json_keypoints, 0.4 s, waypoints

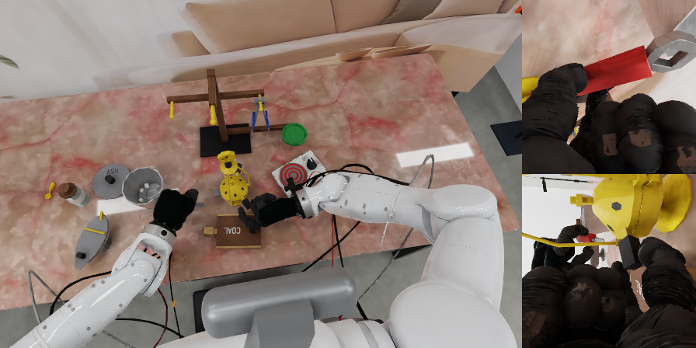R 359 -37 66, 48 57 -66, 50 -80 -33, 29, tips 10 -125 199, 8 -168 198, 8 -122 130, 21 -121 123, 31 -118 111. L 391 131 87, 28 -26 -92, 92 -20 34, 16, tips -1 126 186, -6 161 189, -1 122 125, 9 123 120, 18 125 100. Camera 78 -32 914, 40 -7 -91, -17 -99 0
{"right": {"points": [300.8, -105.6, 145.5, 346.4, -17.3, 73.9, 370.8, -56.4, 57.9], "thumb": [10.1, -124.8, 199.4], "index": [7.5, -167.7, 198.0], "middle": [8.3, -121.9, 129.6], "ring": [21.2, -120.6, 123.3], "little": [31.4, -118.1, 111.2]}, "left": {"points": [357.6, 162.7, 198.0, 408.1, 127.5, 93.3, 374.7, 134.6, 81.1], "thumb": [-1.5, 125.8, 186.3], "index": [-6.4, 161.2, 188.9], "middle": [-0.9, 121.8, 125.4], "ring": [8.7, 123.0, 119.8], "little": [17.7, 124.9, 100.4]}}

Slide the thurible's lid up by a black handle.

{"right": {"points": [276.9, -132.2, 174.9, 321.5, -42.6, 103.7, 347.6, -84.6, 86.5], "little": [31.5, -118.0, 111.4]}, "left": {"points": [365.7, 144.1, 214.0, 428.0, 123.9, 113.0, 413.6, 134.5, 104.0], "thumb": [-2.3, 125.9, 186.5], "ring": [8.8, 123.0, 119.9], "little": [17.7, 124.8, 100.5]}}
